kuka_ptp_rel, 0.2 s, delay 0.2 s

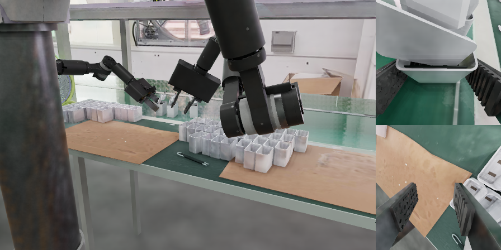R joints -74 75 77 -107 51 106 4, 424 -178 109, -1 51 -86, 43 -78 -46, 41. L joints 39 94 94 31 -51 -72 -95, 631 41 37, 15 -75 -65, -98 -20 0, 63. Camera -427 -634 366, 85 43 -32, 45 -89 0

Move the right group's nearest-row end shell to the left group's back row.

R: PTP_REL {A1 0.22, A2 -0.78, A3 -2.91, A4 -4.46, A5 -5.79, A6 5.27, A7 14.26}
R: GRIP(26.0)
L: PTP_REL {A1 0.42, A2 -0.34, A3 -0.09, A4 1.54, A5 0.16, A6 -0.98, A7 -0.63}
L: GRIP(80.0)
